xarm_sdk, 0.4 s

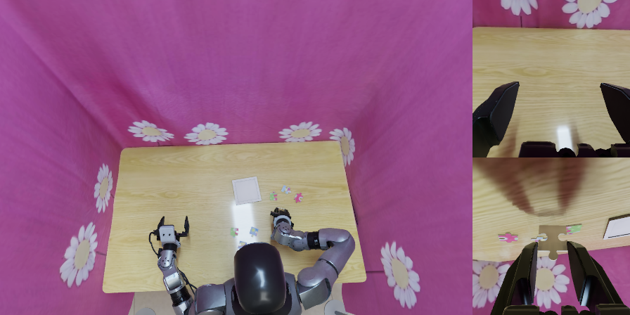R 280 -135 45, 65 -15 -74, 32 94 9, 28. L 271 278 99, 94 -9 -31, -9 -100 2, 82. Camera 53 55 1151, 39 -3 -92, -9 -100 -1
right.set_servo_cartesian([279.7, -135.1, 45.0, 173.1, 41.5, 156.6])
right.set_gripper_position(288)
left.set_servo_cartesian([271.1, 278.3, 99.5, 177.0, -71.7, -2.4])
left.set_gripper_position(850)

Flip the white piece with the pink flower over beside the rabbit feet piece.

right.set_servo_cartesian([284.8, -141.0, 35.5, 178.6, 54.8, 164.7])
right.set_gripper_position(167)
left.set_servo_cartesian([271.4, 278.2, 99.4, 176.9, -71.7, -2.3])
